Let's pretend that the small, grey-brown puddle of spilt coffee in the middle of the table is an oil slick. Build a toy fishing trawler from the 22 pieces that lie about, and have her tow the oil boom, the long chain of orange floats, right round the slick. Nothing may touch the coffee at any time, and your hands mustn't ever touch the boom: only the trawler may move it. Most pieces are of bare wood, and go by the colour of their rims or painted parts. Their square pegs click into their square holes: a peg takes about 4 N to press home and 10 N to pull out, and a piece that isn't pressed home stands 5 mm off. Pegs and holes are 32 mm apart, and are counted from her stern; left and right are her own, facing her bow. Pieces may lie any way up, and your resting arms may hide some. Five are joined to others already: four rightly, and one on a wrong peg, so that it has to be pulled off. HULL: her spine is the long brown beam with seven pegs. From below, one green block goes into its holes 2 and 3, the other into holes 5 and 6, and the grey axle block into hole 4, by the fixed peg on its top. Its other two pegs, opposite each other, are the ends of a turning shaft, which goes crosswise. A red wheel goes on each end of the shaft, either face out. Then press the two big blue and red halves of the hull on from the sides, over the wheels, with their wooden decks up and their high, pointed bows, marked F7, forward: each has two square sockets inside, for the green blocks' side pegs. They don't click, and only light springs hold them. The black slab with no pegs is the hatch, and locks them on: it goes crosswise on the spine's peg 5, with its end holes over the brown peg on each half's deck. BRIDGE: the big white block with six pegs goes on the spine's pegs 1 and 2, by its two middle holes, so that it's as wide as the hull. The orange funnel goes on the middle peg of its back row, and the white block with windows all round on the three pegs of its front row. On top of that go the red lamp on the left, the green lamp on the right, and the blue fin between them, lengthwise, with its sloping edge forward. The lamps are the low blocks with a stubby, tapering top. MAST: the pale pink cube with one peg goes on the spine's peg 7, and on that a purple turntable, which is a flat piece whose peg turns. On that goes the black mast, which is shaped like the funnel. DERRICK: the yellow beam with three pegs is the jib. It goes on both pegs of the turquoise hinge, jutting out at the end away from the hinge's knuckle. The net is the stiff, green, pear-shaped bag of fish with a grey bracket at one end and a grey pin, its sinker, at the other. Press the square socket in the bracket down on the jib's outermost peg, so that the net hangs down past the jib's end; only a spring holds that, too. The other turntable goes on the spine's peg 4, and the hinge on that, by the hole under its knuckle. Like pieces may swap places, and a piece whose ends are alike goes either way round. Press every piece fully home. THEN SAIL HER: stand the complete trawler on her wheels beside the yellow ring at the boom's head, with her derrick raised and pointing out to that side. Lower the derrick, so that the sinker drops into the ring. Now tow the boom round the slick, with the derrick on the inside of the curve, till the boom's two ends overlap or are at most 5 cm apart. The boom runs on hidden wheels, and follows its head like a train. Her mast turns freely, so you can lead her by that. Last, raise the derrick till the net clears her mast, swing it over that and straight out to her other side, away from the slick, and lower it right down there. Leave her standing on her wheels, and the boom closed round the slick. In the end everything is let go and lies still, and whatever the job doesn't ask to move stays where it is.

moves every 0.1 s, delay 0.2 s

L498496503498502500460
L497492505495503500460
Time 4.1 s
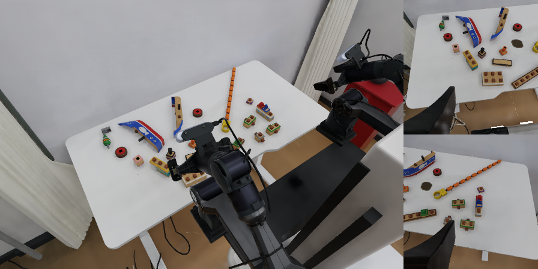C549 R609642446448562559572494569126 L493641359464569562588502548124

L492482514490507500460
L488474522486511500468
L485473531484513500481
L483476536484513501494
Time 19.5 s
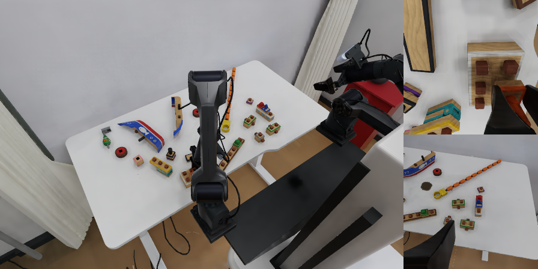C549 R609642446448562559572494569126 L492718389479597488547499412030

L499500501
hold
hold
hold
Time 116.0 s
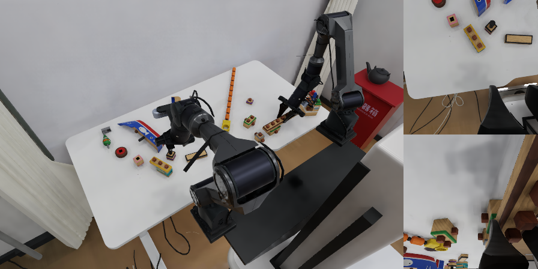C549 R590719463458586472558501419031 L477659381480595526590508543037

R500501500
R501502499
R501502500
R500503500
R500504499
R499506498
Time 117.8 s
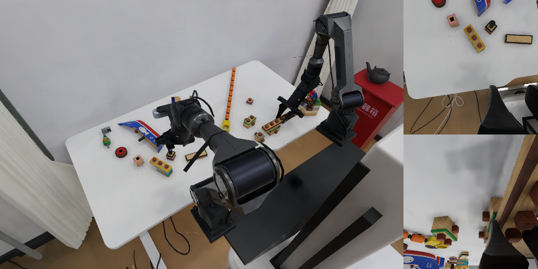C549 R589719463456585471558502419031 L477659381480595526590508543037

R503503500
R503499500
R503496500
R503497500
R503497502
R503497502
R502497502
R502497502
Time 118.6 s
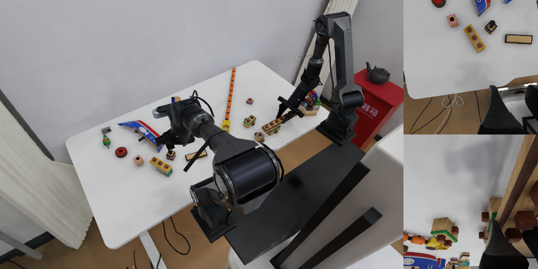C549 R589719463457586471557501418031 L477659381480595526590508543037

R502497502
R501498501
R500498500
hold
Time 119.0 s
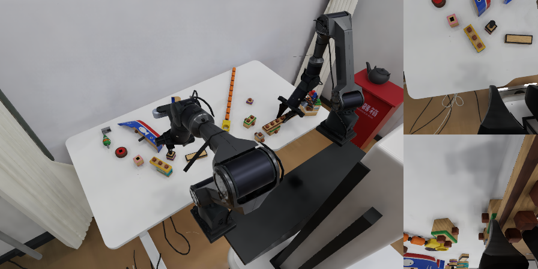C549 R590719463458586472558501418031 L477659381480595526590508543037

hold
hold
hold
hold
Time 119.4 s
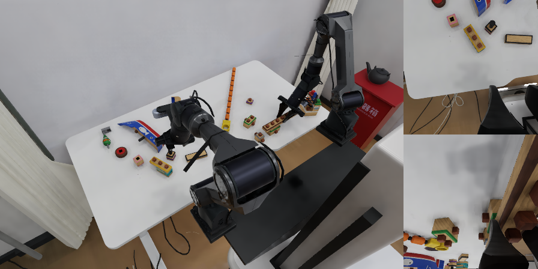C549 R590718464458587472558502419031 L477659381480595526590508543037

R499500498
R499501498
R500501498
hold
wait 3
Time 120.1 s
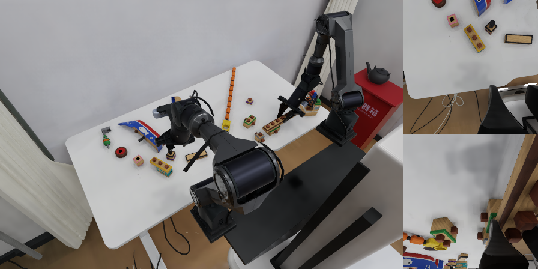C549 R590718463459586472559502419031 L477659381480595526590508543037

R499501500
R499501501
hold
hold
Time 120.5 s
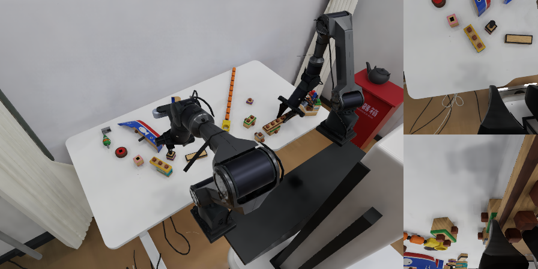C549 R590718463458587472559502419031 L477659381480595526590508543037

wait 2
R499503501
R499506501
R499505502
R500504503
R501504503
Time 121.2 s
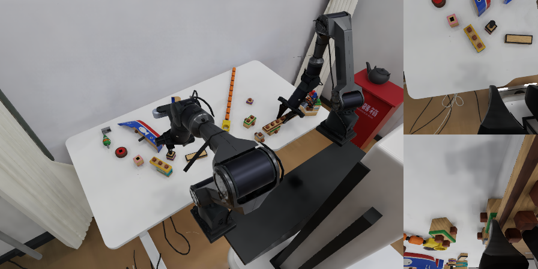C549 R589719462458586471558501419031 L477659381480595526590508543037

R502504503
R502504503
R502504503
R502504502
R503504502
R503504502
R503504502
R503504502
R503504502
R503504502
R503500502
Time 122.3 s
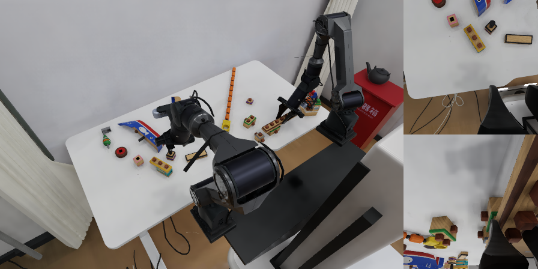C549 R589719462457585471558502419031 L477659381480595526590508543037

R503496502
R503497502
R502498504
R501498504
R501498504
R501498504
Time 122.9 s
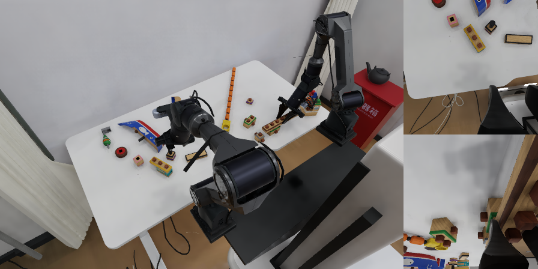C549 R589719462457586471557501418031 L477659381480595526590508543037

R501498504
R500498503
R500499502
hold
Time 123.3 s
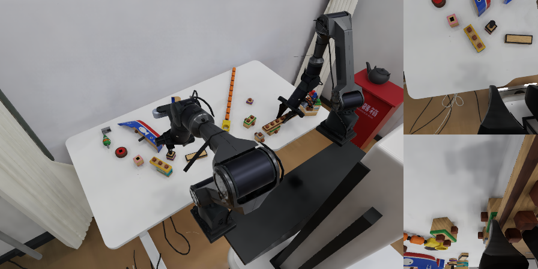C549 R590718463458586471558501418031 L477659381480595526590508543037

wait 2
R501501501
R502502502
R501502501
hold
R501502499
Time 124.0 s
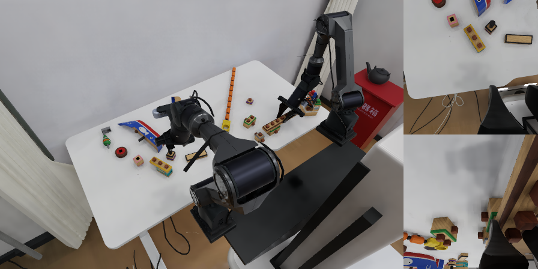C549 R590718463458586471558501419031 L477659381480595526590508543037

R501503500
R501503499
R501504499
R500505498
R499506498
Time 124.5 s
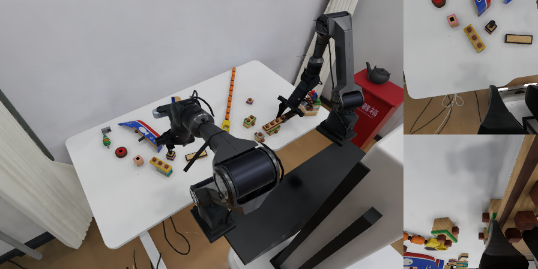C549 R590719463458586472559502419031 L477659381480595526590508543037

R499505498
R500505498
R501505499
R502505499
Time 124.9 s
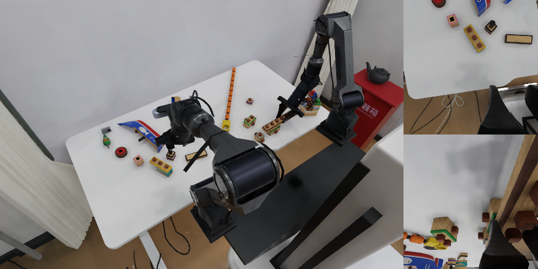C549 R589719463458586471559502420031 L477659381480595526590508543037

R502505499
R502505499
R502504499
R502504499
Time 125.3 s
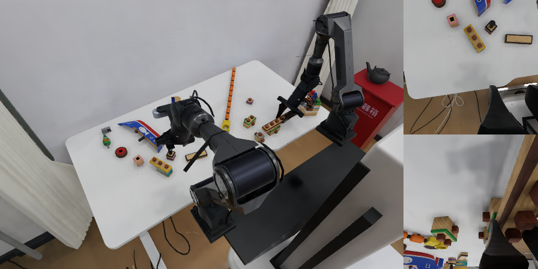C549 R589719463457586471559503419031 L477659381480595526590508543037

R502504499
R502503499
R502503499
R503503499
R503503499
R502500500
R502496499
R502497499
R502497501
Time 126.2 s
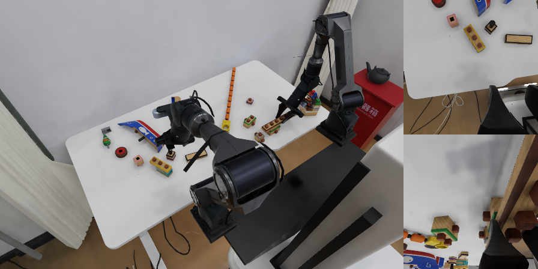C549 R589719463457585471558502419031 L477659381480595526590508543037

R502498502
R502498501
R501498501
R501498501
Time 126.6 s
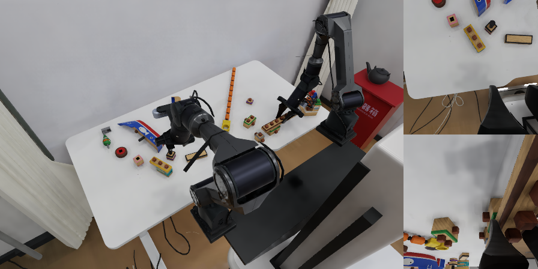C549 R589719463458586471558501418031 L477659381480595526590508543037

R501498501
hold
hold
hold
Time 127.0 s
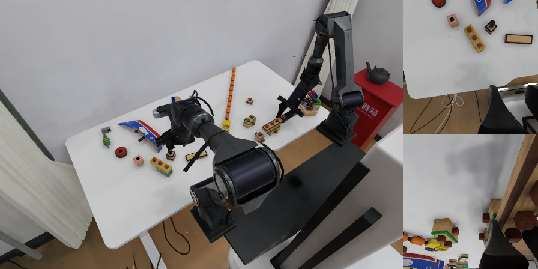C549 R590719464459587472559502419031 L477659381480595526590508543037

hold
hold
hold
hold
R500500498
R500500498
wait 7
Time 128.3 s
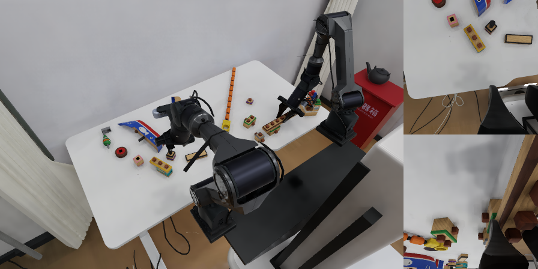C549 R590719463459587472559502419031 L477659381480595526590508543037

hold
R501501500
hold
hold
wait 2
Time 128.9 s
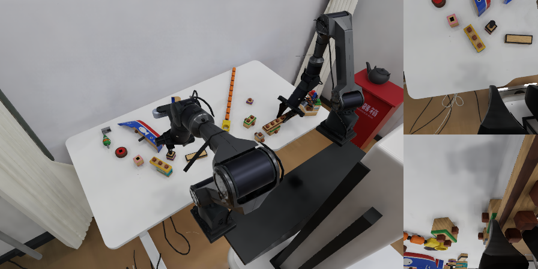C549 R590719463458586472559502419031 L477659381480595526590508543037

R500503499
R500506499
R500505499
R501504500
R503504501
R504504501
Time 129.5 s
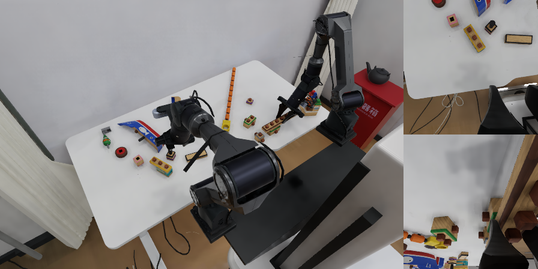C549 R589719463457585471559503419031 L477659381480595526590508543037

R504504501
R504504501
R503504501
R503504501
R503503501
R502503501
R502503500
R502503500
R502503501
R502503500
R502503500
R502503501
R502503501
R502499500
R502496500
R503496500
R503497501
R502497501
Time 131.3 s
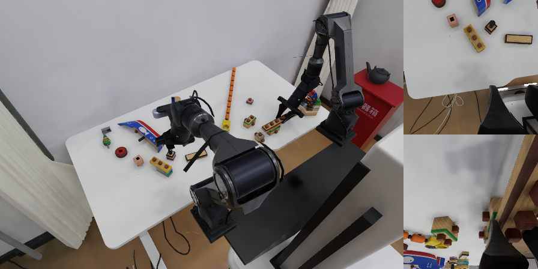C549 R589719463457585471558502418031 L477659381480595526590508543037

R501497501
R501497501
R501497501
R500498501
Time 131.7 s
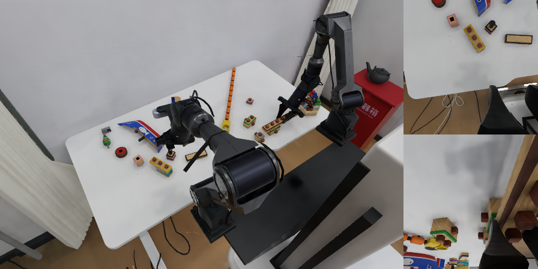C549 R589719463457586471558501418031 L477659381480595526590508543037

R499498500
R499498500
hold
hold
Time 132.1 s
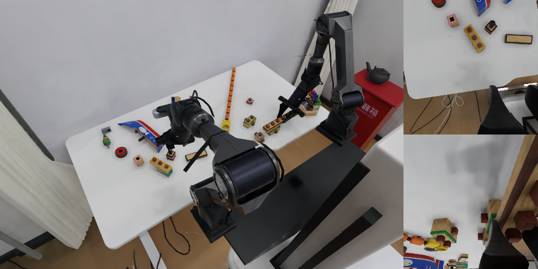C549 R590719463459587472558502419031 L477659381480595526590508543037

hold
hold
R499500499
R499501499
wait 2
R499502500
R499502501
R499503501
R499503501
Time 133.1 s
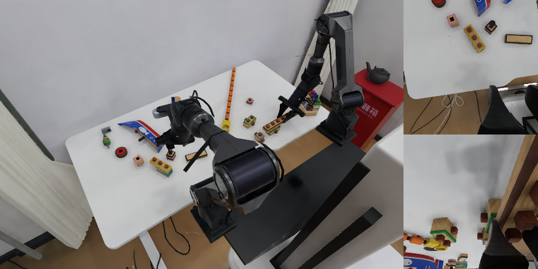C549 R590718463459587472559502419031 L477659381480595526590508543037

R499504501
R498505501
R498505502
R498504501
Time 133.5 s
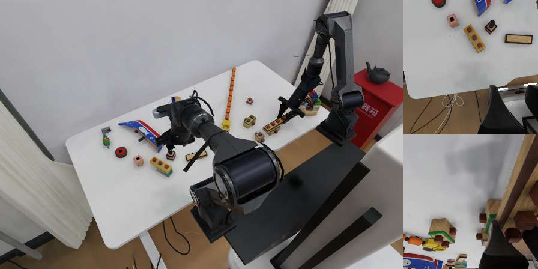C549 R590719463459586471559502419031 L477659381480595526590508543037

R500504502
R501504502
R501504502
R500504502
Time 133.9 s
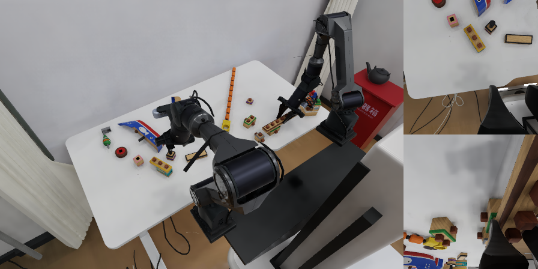C549 R590719463457586471559502419031 L477659381480595526590508543037

R501504502
R502504502
R502504501
R503503501
R503503501
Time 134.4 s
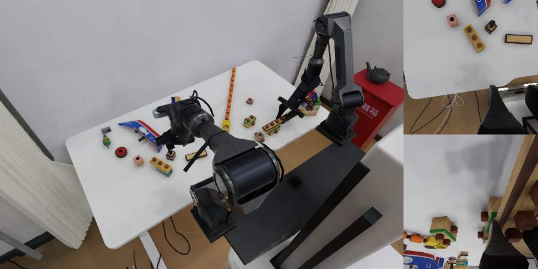C549 R589719462457585471558502419031 L477659381480595526590508543037

R502503501
R502503501
R502502501
R502502501
R502503501
R502503501
R502502501
R502502501
R502499501
R502495501
R502496501
R502496501
R501497503
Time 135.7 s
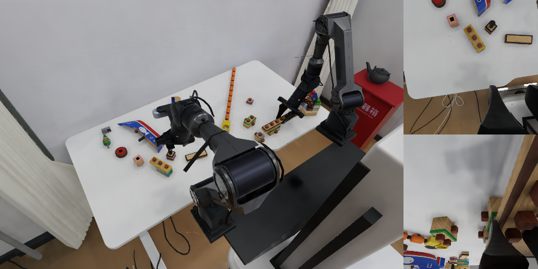C549 R589719462457585471557501418031 L477659381480595526590508543037

R501497503
R501497503
R501497503
R501497502
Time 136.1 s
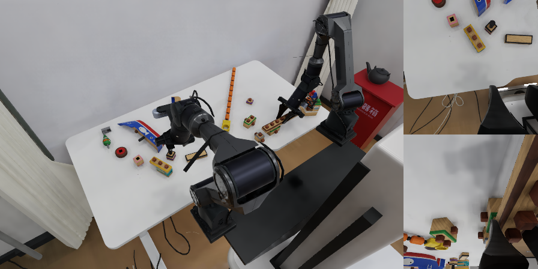C549 R589719462457586471557501418031 L477659381480595526590508543037

R500498501
R498498500
R498498500
R498498500
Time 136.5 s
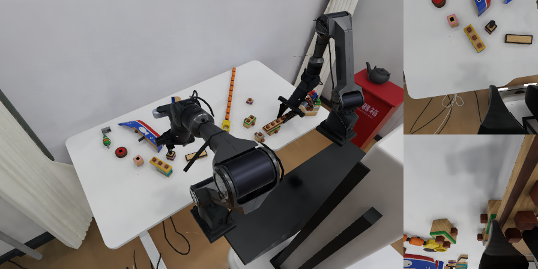C549 R590719463459587472559501419031 L477659381480595526590508543037

R498499499
R498499499
R498499499
hold
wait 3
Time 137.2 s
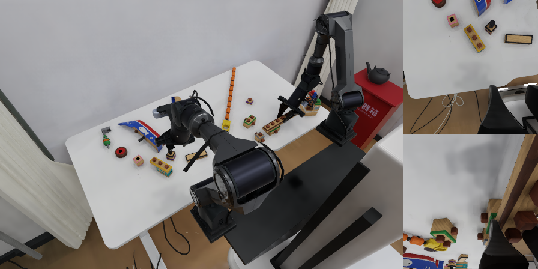C549 R590718463459587472559501419031 L477659381480595526590508543037

hold
hold
R500501501
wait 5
R500501501
R501501500
hold
hold
hold
hold
R501501501
R500501502
hold
hold
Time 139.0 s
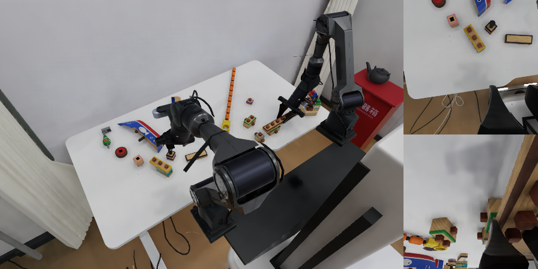C549 R590719463458586471559501419031 L477659381480595526590508543037

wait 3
R501502499
R502505499
R502504500
R502504500
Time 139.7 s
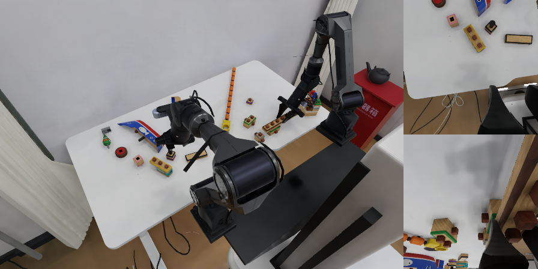C549 R590719463458586471558501419031 L477659381480595526590508543037

R503504501
R503503501
R503503501
R503504501
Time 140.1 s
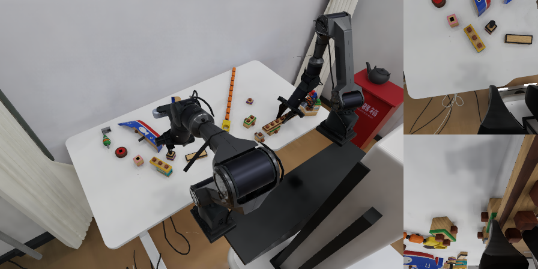C549 R589719463457585471559502419031 L477659381480595526590508543037

R503503502
R502503502
R503503501
R503503500
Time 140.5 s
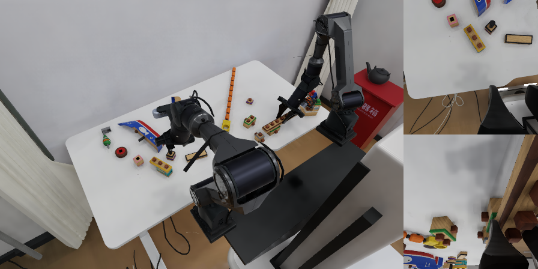C549 R589719463457585471559502419031 L477659381480595526590508543037

R503503500
R503503501
R503503501
R503499501
R503495500
R503496501
R502497502
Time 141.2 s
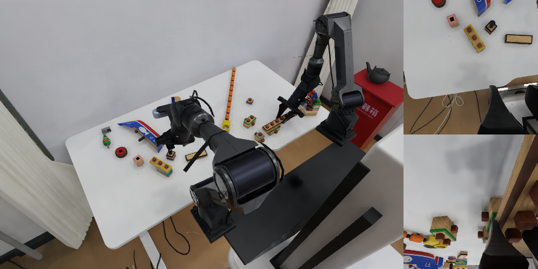C549 R589719463457585471559502419031 L477659381480595526590508543037

R501497501
R501497501
R501497501
R501497501
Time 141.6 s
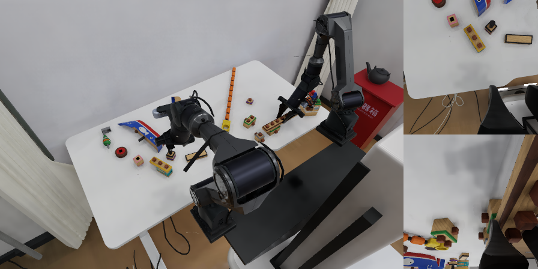C549 R590719463457586471558501418031 L477659381480595526590508543037

R500497500
R500498499
R500499498
R499499498
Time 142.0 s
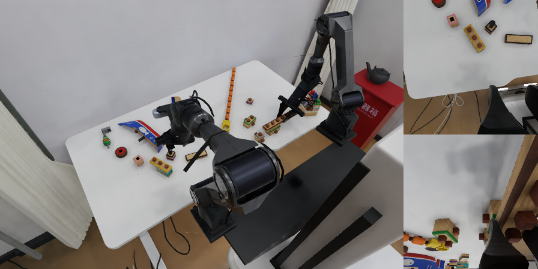C549 R590719464458587472558502419031 L477659381480595526590508543037

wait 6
L502499508501499498500
L505499515503498496500
L509496529507496493500
L512496539509495489500
L512495541510495489500
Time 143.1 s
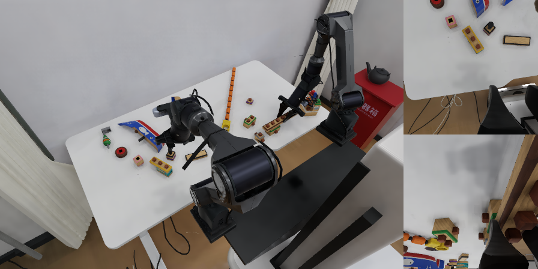C549 R590718464458587472558502419031 L478659383481595526590505544037

L513496542509494488500
L515497544509493488500
L515496544509492488500
L516496545509492487500
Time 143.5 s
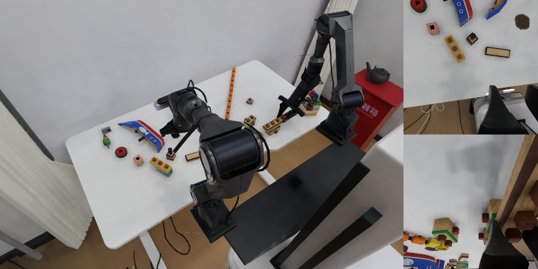C549 R590718464458587472558502419031 L482659395492594533587491549037

L516497545509491487500
L516498544508492487500
L516499544508491487500
L517499545507490486500
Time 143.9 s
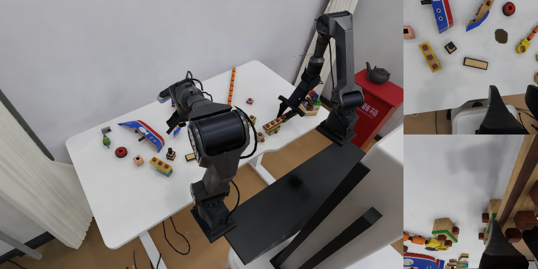C549 R590718464458587472558502419031 L486658407500592539581477554037

L516499542506490487500
L517501542506490487500
L517502542506489487500
L516502540505490488500
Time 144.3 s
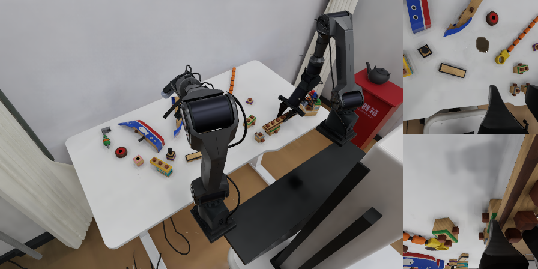C549 R590718464458586472558502419031 L492659422510588546570461560037

L517503540505489487500
L518505541504488486500
L517505537504489488500
L517507538503488488500
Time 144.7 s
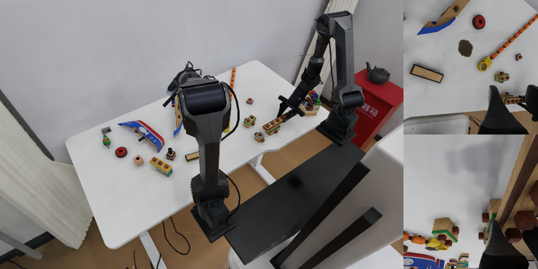C549 R590718464458586472558502419031 L496661433515585550559451565037

L518509539503487487500
L516509535503488488500
L517511534502487488500
L518513535502487488500
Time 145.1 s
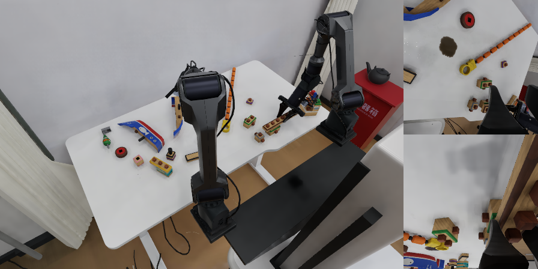C549 R590718464458586472558502419031 L502665446521581555540442571037

L516512531501488489500
L517514530501487489500
L518516530500486489500
L517515527500487490500
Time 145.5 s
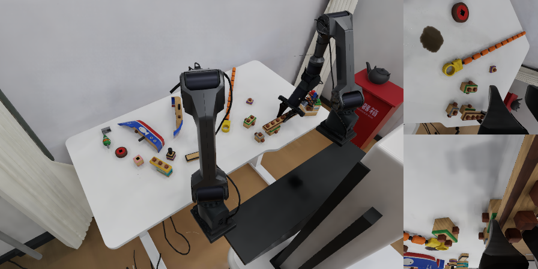C549 R590718464458586472558502419031 L507670455523578558525438574037

L515515523500488491500
L512513519500490492500
L511511517500491493500
L509509514500492494500
